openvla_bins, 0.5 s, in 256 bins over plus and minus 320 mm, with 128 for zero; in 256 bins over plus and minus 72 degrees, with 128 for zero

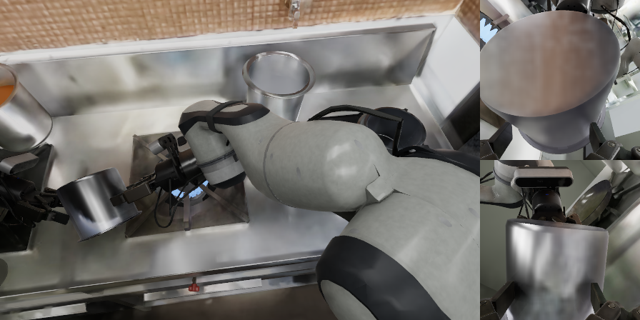R -292 88 715, -92 39 9, 1 -19 98, 88. L -397 131 713, 90 38 22, 18 14 -97, 88. Camera 855, 0 -52 -85

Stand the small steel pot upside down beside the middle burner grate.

105 134 132 157 126 125 255 105 134 132 156 120 135 255
